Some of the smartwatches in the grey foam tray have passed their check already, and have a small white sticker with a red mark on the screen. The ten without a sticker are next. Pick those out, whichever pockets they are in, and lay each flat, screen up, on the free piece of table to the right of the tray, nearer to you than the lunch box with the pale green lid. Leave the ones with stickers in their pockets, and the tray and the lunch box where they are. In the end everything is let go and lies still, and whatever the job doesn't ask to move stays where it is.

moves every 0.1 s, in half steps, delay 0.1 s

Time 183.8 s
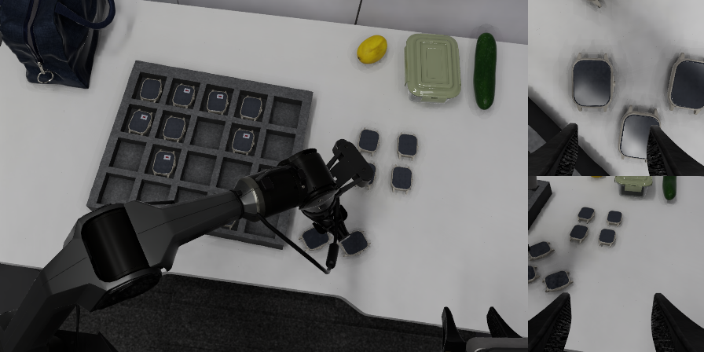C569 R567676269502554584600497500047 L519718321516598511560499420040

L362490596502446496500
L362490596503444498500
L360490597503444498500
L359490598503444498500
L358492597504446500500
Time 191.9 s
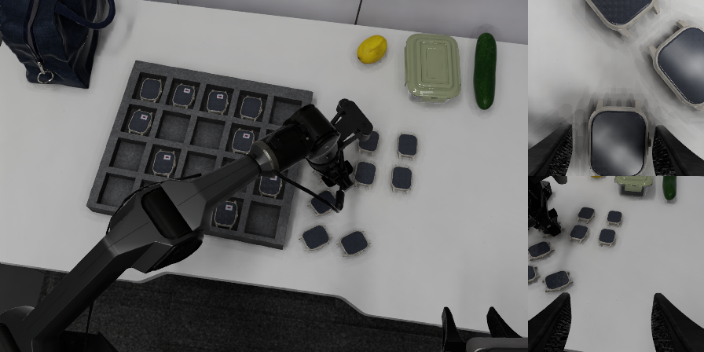C569 R567676269502554584600497500047 L532733343522596514555499417048

hold
L497486499
L498468501
L483432506500498500500
L470398512500496500500
L424406533500486500492
L383426552500476500492
L355458567500466500500
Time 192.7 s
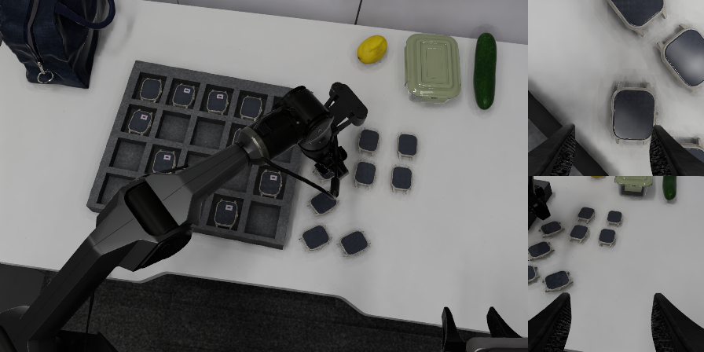C569 R567676269502554584600497500047 L522719346521597514560499420041

L351482575500462500500
L352490574500458500500
L353490571500454500500
L355488570502452499500
L352488569503450501500
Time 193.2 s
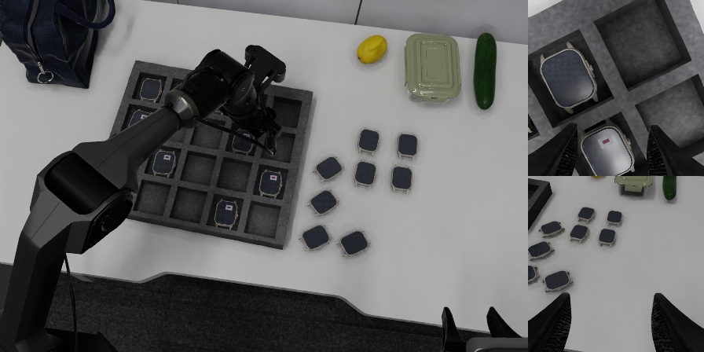C569 R567676269502554584600497500047 L490718361515597518581498442041

L350488570503452501500
L349490572501454502500
L349492572501458502500
L352496569501462502500
L373506558501470502500
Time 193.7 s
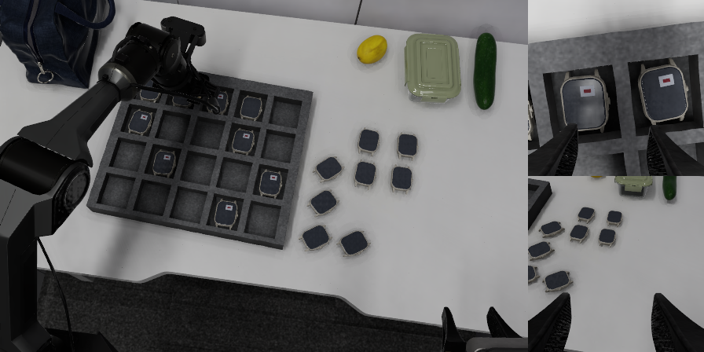C569 R567676269502554584600497500047 L459718376509597521595498470041

L394516549501478502500
L432526532501488502500
L468530521
L493516512
L502508506
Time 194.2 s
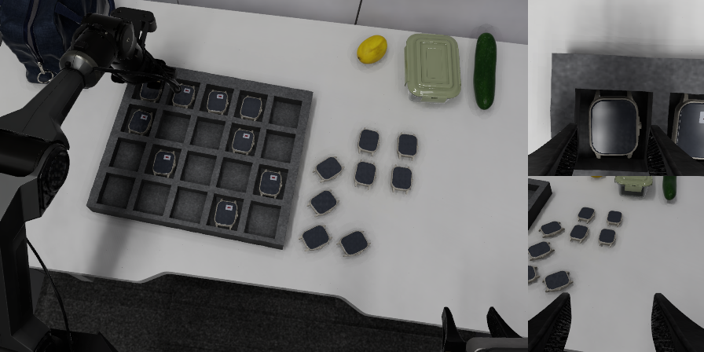C569 R567676269502554584600497500047 L444723382505597522598499481041

hold
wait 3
L502506499
L500512500
L500518500
L499522498
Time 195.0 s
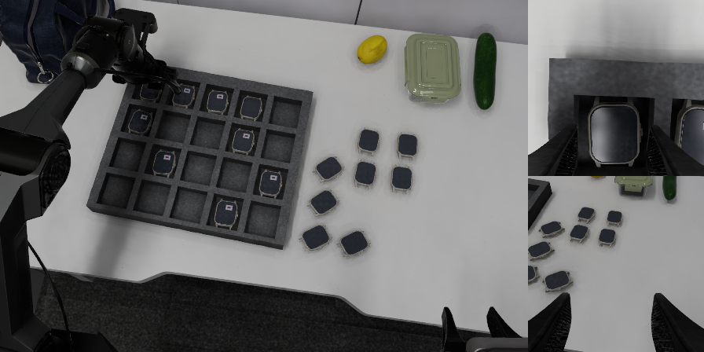C569 R567676269502554584600497500047 L444725382506597523598499480041

L499522498
L499520498
L500518500
L499516498
L499510498
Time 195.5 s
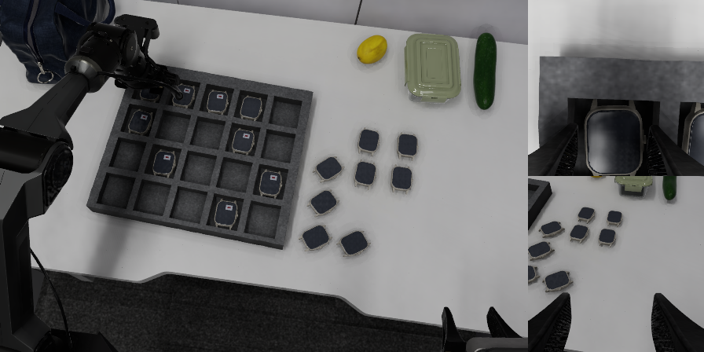C569 R567676269502554584600497500047 L444728382506597523598499480041

L499504498
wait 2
L501504497
L501506497
L502506499498500501485
L500504500498500501485
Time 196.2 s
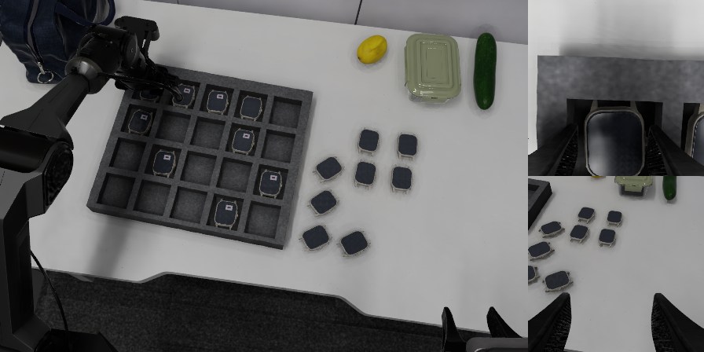C569 R567676269502554584600497500047 L444729382506597523598499480038

L500502500500500500488
L500502500500500500489
L500502500498500501489
L500488500
L500472500
L503444501
L504420502
